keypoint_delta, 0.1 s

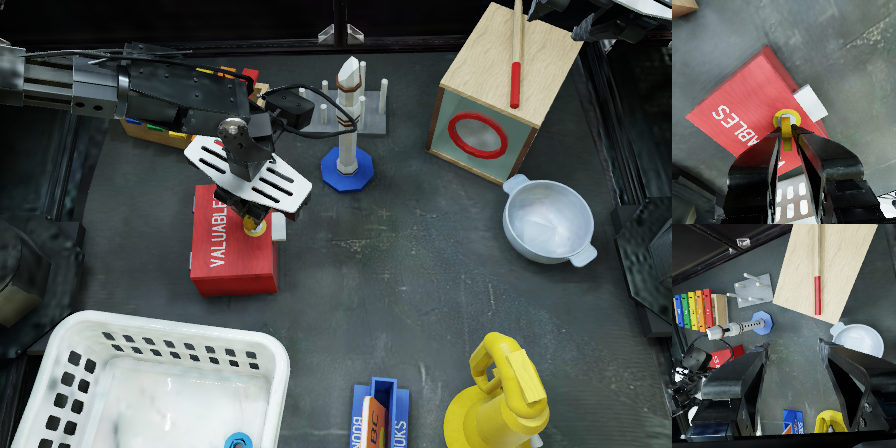R 222 439 449, -25 87 42, 92 35 -17, 45. L -111 671 351, -1 100 1, 87 2 -50, 8. Camera 770, 0 89 45, 100 1 0

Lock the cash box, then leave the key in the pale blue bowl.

R500500500496499501504502499 L501502499488500501506500499
